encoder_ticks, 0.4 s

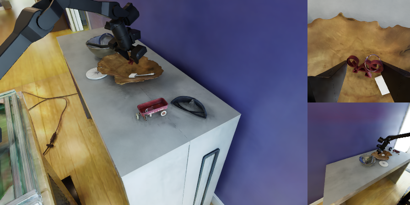R joints 18 151 131 -51 -1 2, 548 183 59, 30 11 -95, 28 -96 -3, 50. Camera 212 -535 454, 40 66 -64, 83 -55 -4
2255,3763,3535,1467,2037,2076,50

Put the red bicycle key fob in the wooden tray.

2264,3794,3521,1523,2041,2035,64
